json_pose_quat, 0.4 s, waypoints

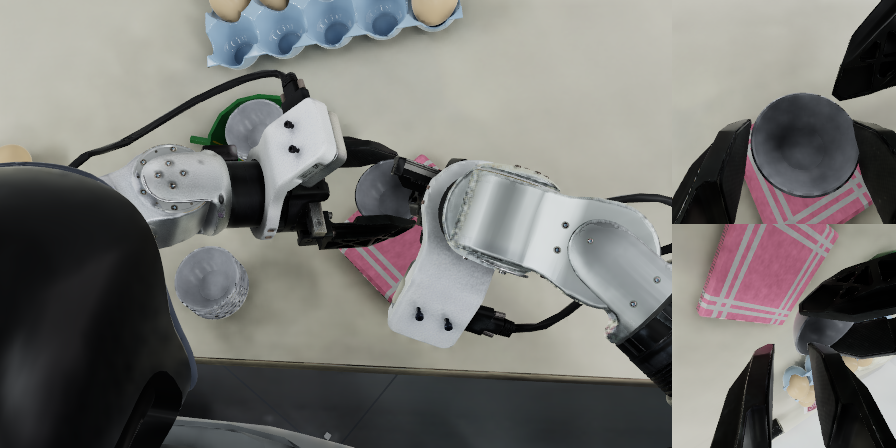R 257 -80 96, 41 41 -82, 15 85 50, 19. L 271 -43 84, 28 -81 -51, -94 -33 1, 56. Camera -17 -195 727, 36 27 -89, 12 -96 -24
{"right": {"position": [0.257, -0.080, 0.096], "rotation": [0.184, 0.125, 0.945, 0.239], "gripper": 0.019}, "left": {"position": [0.271, -0.043, 0.084], "rotation": [0.288, 0.711, -0.500, 0.402], "gripper": 0.056}}

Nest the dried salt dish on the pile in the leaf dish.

{"right": {"position": [0.251, -0.083, 0.108], "rotation": [0.182, 0.126, 0.944, 0.244], "gripper": 0.020}, "left": {"position": [0.333, 0.053, 0.084], "rotation": [0.221, 0.781, -0.382, 0.441], "gripper": 0.045}}
